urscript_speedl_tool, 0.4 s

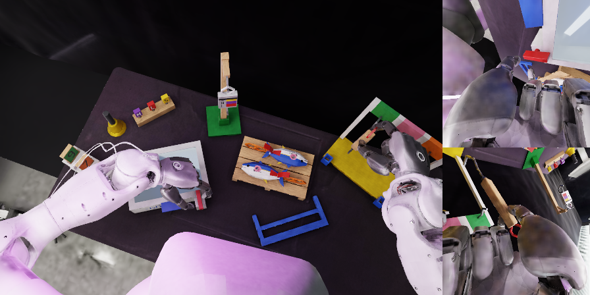R 351 750 291, -36 75 55, -71 17 -69, 17, tips -48 -81 193, -46 -107 194, -27 -77 97, -7 -80 91, 11 -88 81. L -67 923 171, 29 88 -38, 78 2 63, 31, tips -49 75 194, -48 114 194, -27 77 97, -6 80 92, 12 87 83. Camera 1032, 0 94 34, 100 0 0

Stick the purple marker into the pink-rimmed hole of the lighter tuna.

speedl(in_tool([0.000, 0.000, 0.000, 0.00, 0.00, 0.00]), a=5) # right
rq_move(255) # right
set_thumb([0.000, 0.000, 0.000]) # right
set_index([0.000, 0.000, 0.000]) # right
set_middle([0.000, 0.000, 0.000]) # right
set_ring([0.000, 0.000, 0.000]) # right
set_little([0.000, 0.000, 0.000]) # right
speedl(in_tool([0.420, 0.068, -0.226, -0.01, 0.86, -1.35]), a=5) # left
rq_move(167) # left
set_thumb([0.000, 0.000, 0.000]) # left
set_index([0.000, 0.000, 0.000]) # left
set_middle([0.000, 0.000, 0.000]) # left
set_ring([0.000, 0.000, 0.000]) # left
set_little([0.000, 0.000, 0.000]) # left
